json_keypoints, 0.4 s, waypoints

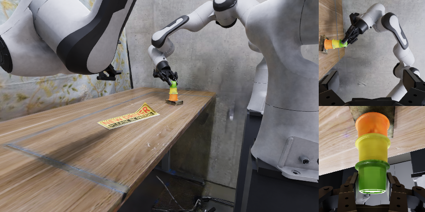R 484 -227 126, -64 44 -62, -57 -82 0, 34. L 498 259 266, 2 -100 0, 1 0 100, 85. Camera 119 753 254, 41 -88 -25, -91 -42 0
{"right": {"points": [561.1, -280.2, 201.1, 499.2, -204.6, 126.4, 468.3, -249.4, 126.4]}, "left": {"points": [495.9, 379.0, 266.2, 498.3, 258.9, 318.3, 497.6, 259.2, 213.5]}}

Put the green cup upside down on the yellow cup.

{"right": {"points": [558.5, -279.3, 203.2, 487.0, -217.5, 128.6, 475.6, -234.0, 128.6]}, "left": {"points": [496.0, 379.0, 266.1, 498.3, 258.9, 318.4, 497.6, 259.1, 213.4]}}
